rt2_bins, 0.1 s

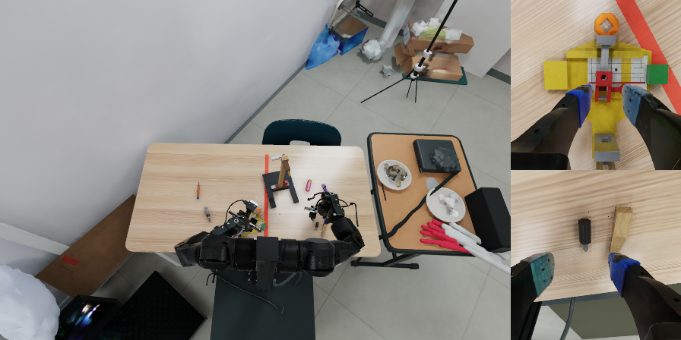R 240 -253 54, -16 3 -99, -22 -97 1, 44. L 232 69 66, 42 -26 -87, -50 -86 1, 25. Camera -160 24 1328, 46 2 -89, 4 -100 0

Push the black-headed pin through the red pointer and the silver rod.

0 128 127 128 128 129 129 133 128 128 128 128 128 128 190
